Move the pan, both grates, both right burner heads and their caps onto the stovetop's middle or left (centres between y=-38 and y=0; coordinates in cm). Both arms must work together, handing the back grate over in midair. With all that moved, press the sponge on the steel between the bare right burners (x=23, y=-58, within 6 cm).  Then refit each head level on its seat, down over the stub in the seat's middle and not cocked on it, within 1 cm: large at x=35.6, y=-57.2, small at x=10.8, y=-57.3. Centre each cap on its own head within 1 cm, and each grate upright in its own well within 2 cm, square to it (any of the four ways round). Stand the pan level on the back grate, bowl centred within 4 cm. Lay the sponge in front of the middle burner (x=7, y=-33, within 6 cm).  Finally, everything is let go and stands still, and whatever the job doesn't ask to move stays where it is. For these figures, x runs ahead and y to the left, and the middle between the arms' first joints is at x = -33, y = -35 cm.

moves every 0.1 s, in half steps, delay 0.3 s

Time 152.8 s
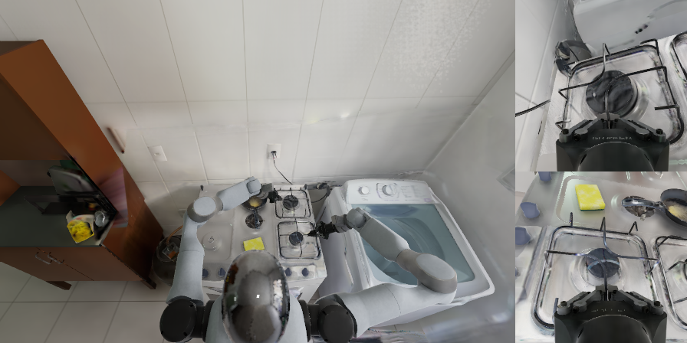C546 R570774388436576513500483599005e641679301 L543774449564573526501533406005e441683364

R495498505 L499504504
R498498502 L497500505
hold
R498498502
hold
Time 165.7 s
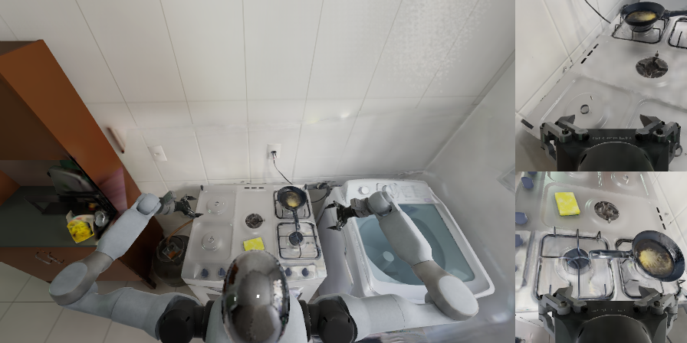C546 R588739394445579526508474596101e644681287 L425744416555570546550517415101e362680294

done
